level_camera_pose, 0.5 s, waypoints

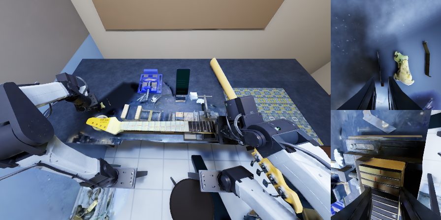R 223 452 160, 3 92 39, -3 39 -92, 37. L -433 525 330, -17 94 30, 87 -1 49, 19. Camera 570, -2 87 50, 100 2 0
R556613290503592539497539408037 L392631332483594530587499549019

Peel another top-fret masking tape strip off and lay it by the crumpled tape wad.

R556609291501591542497542409037 L399613331492585552597495523027
